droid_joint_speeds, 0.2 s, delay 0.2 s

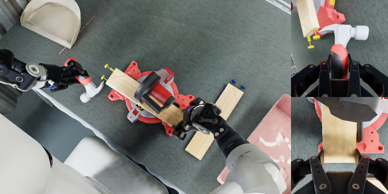R joints -80 -25 128 -75 27 -28 17, 398 -140 65, -1 32 -95, 100 4 0, 61. L joints -62 58 -118 -116 -94 0 -34, 331 211 89, 55 -31 -78, -71 33 -63, 37. Camera 138 -179 1102, 24 16 -96, 56 -83 0

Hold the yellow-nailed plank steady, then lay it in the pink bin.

[0.00, 0.00, 0.00, 0.00, 0.00, 0.00, 0.00, 0.78, -0.05, -0.01, 0.03, 0.01, 0.06, -0.06, 0.02, 1.00]
